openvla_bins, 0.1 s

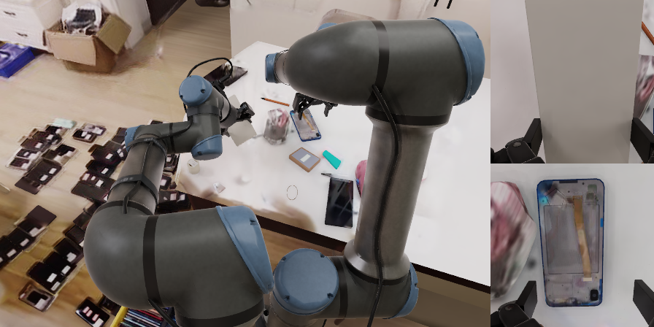R 234 -162 1093, 0 63 78, 98 -14 11, 88. L -21 -118 1024, 32 17 93, 84 -50 -20, 80. Camera 818, -1 -62 -78

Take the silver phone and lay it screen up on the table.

128 128 128 128 128 128 255 130 139 128 111 116 120 117
